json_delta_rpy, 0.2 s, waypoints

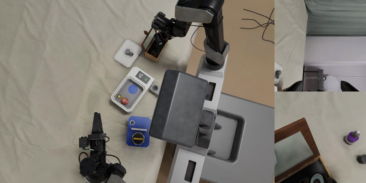R 247 -407 99, 28 -23 -93, -68 -73 -2, 22. L 393 73 289, 33 -94 0, 0 0 100, 47. Camera 235 71 1062, 5 -17 -98, -96 -28 0

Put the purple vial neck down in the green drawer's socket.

{"right": {"position": {"x": 1.9, "y": -96.5, "z": -3.5}, "rotation": {"roll": -0.1, "pitch": 0.4, "yaw": -0.2}, "grip": 0.33}, "left": {"position": {"x": 0.3, "y": -0.5, "z": 0.5}, "rotation": {"roll": 0.4, "pitch": 0.0, "yaw": 0.3}, "grip": 0.51}}
